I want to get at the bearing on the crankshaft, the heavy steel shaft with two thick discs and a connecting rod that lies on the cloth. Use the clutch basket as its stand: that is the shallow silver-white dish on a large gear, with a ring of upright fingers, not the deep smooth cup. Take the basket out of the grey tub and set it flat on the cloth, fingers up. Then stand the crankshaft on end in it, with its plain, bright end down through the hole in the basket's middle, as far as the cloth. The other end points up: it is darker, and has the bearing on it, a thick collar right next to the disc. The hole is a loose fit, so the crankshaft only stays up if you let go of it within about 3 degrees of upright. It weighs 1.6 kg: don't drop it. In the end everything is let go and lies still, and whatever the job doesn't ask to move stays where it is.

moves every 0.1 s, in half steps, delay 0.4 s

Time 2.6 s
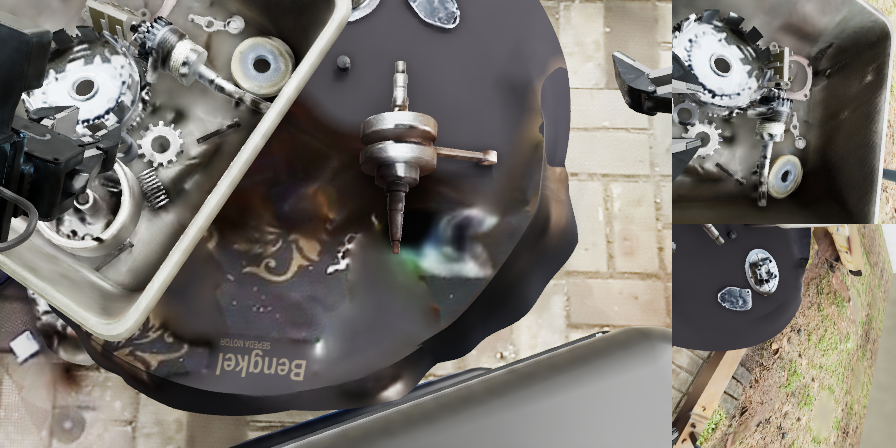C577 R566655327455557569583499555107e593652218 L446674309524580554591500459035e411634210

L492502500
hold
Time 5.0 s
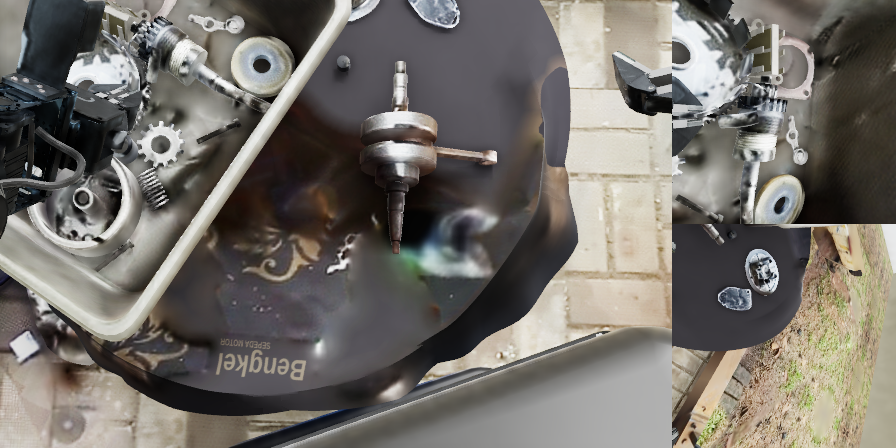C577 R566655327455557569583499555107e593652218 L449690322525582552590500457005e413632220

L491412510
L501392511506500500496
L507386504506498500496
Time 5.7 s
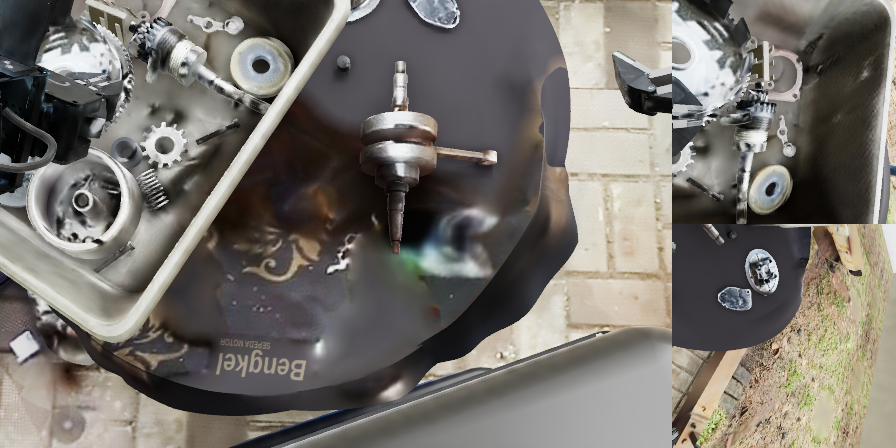C577 R566655327455557569583499555107e593652218 L448675319524584549590499457005e412629223

L492488506
L501492504
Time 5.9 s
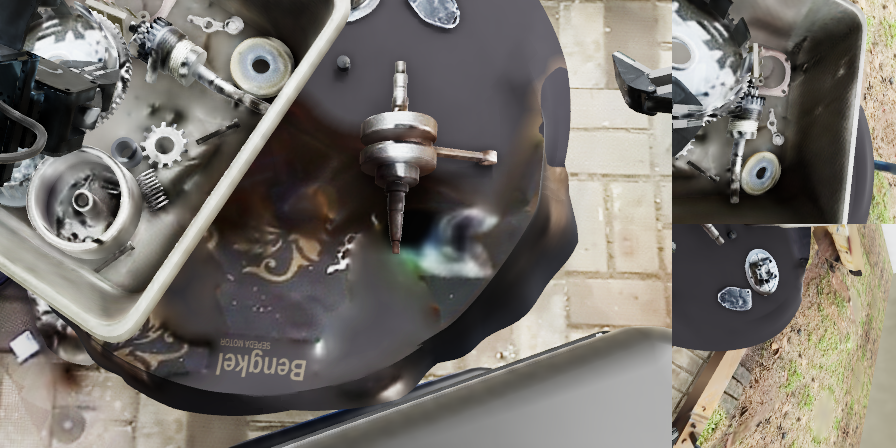C577 R566655327455557569583499555107e593652218 L451665318525583549590499457005e412628226

L501492504
L501492504
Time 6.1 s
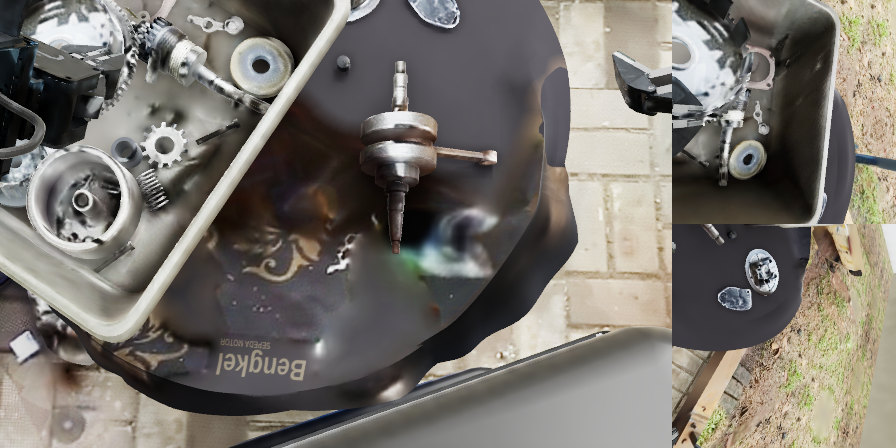C577 R566655327455557569583499555107e593652218 L453659318525582551590499457005e411626227

L500492506
L501492504
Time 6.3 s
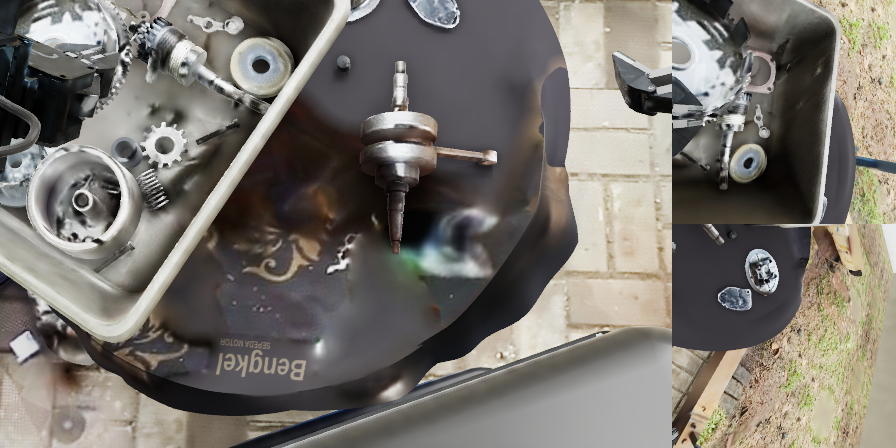C577 R566655327455557569583499555107e593652218 L452659318525582551590499457005e411626227

L501494503
hold
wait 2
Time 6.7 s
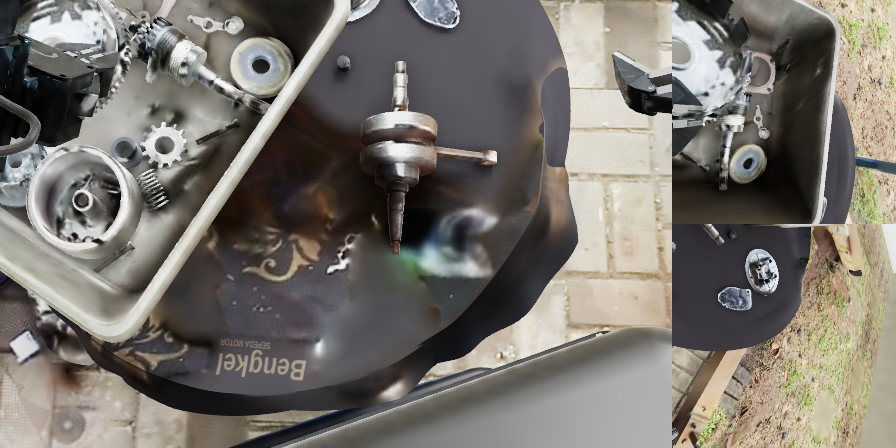C577 R566655327455557569583499555107e593652218 L452659318525582551590500457005e411626227

hold
L521500479499504502496
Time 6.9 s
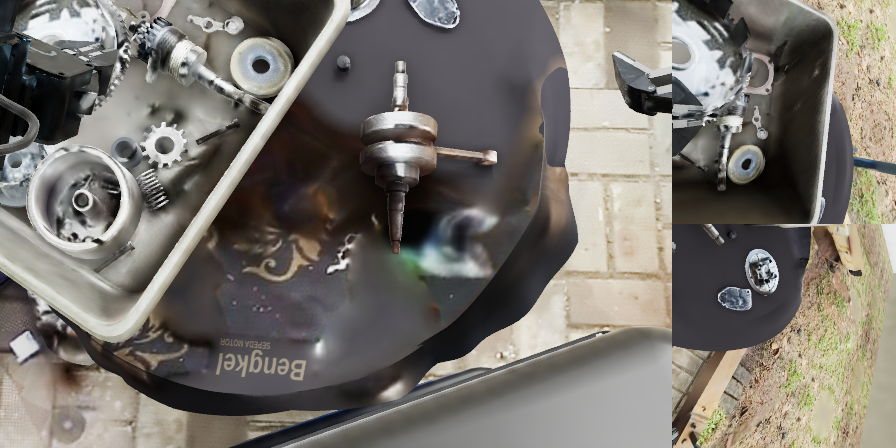C577 R566655327455557569583499555107e593652218 L452658318525582552590500457005e411625228

L541500456497508501496
L555502444498512499496e494502486
L532504466499506502496
L528506465499506504496
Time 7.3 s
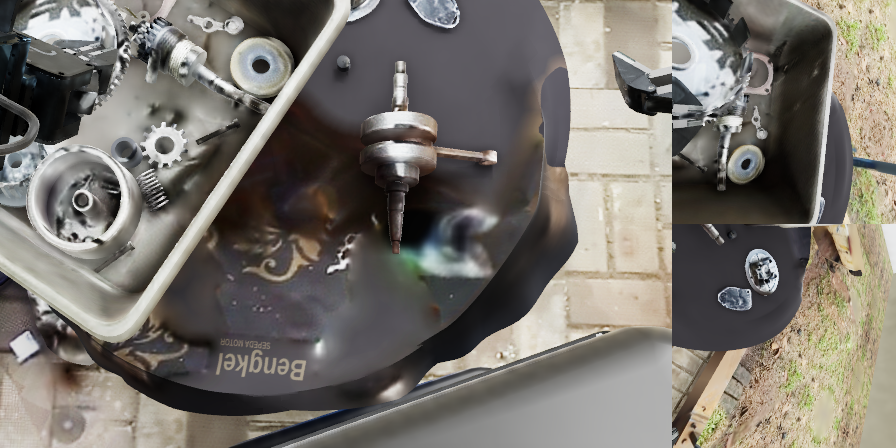C577 R566655327455557569583499555107e593652218 L452658318524582552590500457005e411626227

L540504452497508501496e487490488
L558504443496512499496e479482485
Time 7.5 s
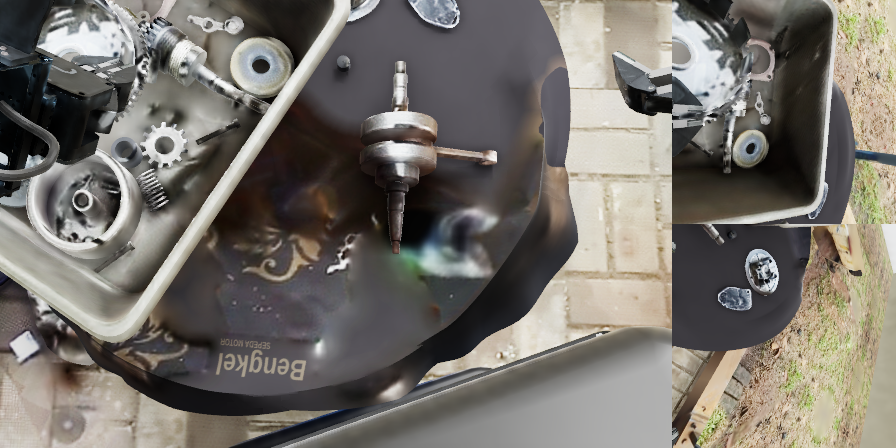C577 R566655327455557569583499555107e593652218 L458657313527582551589500454005e411626227

L526508462497506503496
L528504465499506504496
